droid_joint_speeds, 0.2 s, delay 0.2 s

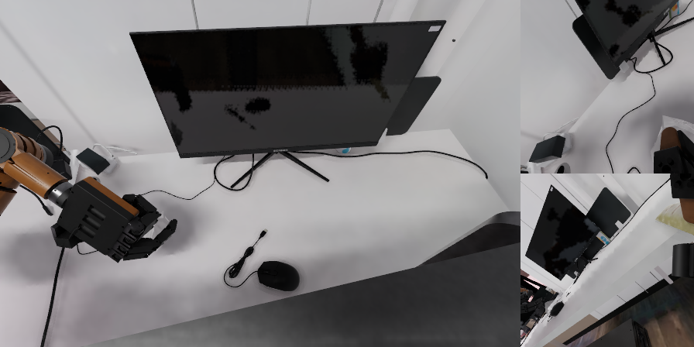R joints 22 -90 39 76 -68 -76 83, 30 -637 -7, 98 16 -14, 14 2 99, 2, tips -95 -83 139, -82 -93 136, -42 -79 110, -37 -90 43, -19 -109 34. L joints -105 -59 -85 102 -104 -101 -48, 419 217 126, 66 -25 -71, -34 -94 2, 81, tips -93 67 154, -125 152 154, -100 170 150, -37 91 42, -19 109 35. Torso joints 500. Base. Head -12 55. Camera 96 -13 705, 56 -12 -82, -21 -98 0

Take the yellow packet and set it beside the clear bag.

[0.00, 0.01, 0.01, 0.03, 0.01, 0.00, -0.03, 1.00, 0.000, 0.000, 0.000, 0.000, 0.000, 0.000, 0.000, 0.000, 0.000, 0.000, 0.000, 0.000, 0.000, 0.000, 0.000, 0.00, 0.00, 0.00, 0.00, 0.00, 0.00, 0.00, 0.47, 0.000, 0.000, 0.000, 0.000, 0.000, 0.000, 0.000, 0.000, 0.000, 0.000, 0.000, 0.000, 0.000, 0.000, 0.000, 0.000, 0.000, 0.000, 0.00, 0.00, 0.00]
